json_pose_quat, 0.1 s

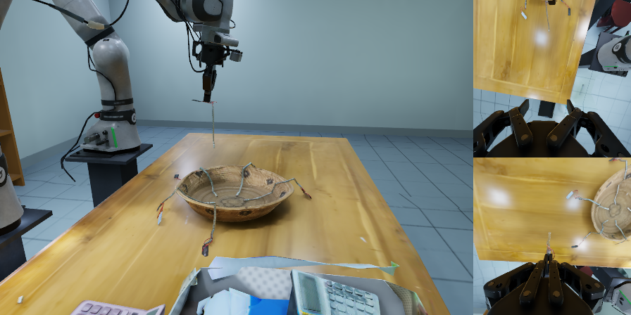R 358 251 234, -15 -3 -99, 7 -100 2, 8. L 309 526 320, 0 0 -100, -98 -19 0, 87. Camera 646 -858 391, -16 94 -31, 99 17 0
{"right": {"position": [0.358, 0.251, 0.234], "rotation": [0.013, 0.996, 0.035, -0.076], "gripper": 0.008}, "left": {"position": [0.309, 0.526, 0.320], "rotation": [0.002, -0.772, 0.635, -0.001], "gripper": 0.087}}

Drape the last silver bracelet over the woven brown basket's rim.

{"right": {"position": [0.371, 0.224, 0.240], "rotation": [0.017, 0.992, 0.108, -0.068], "gripper": 0.000}}
